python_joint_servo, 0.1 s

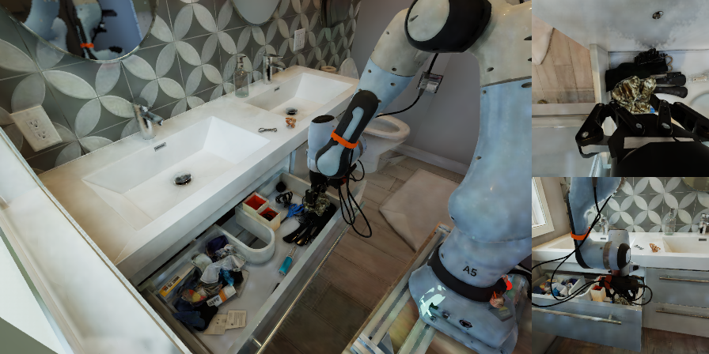R joints -24 31 10 -137 -24 161 0, 445 -85 -183, -10 -2 -100, -16 99 -1, 66. Camera 59 527 524, 57 -51 -64, -67 -75 0
arm.servo_j([-0.419, 0.533, 0.178, -2.392, -0.413, 2.813, -0.005])
arm.gripper.move(0.066)

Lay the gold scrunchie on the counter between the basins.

arm.servo_j([-0.444, 0.485, 0.211, -2.413, -0.373, 2.776, -0.049])
arm.gripper.move(0.026)
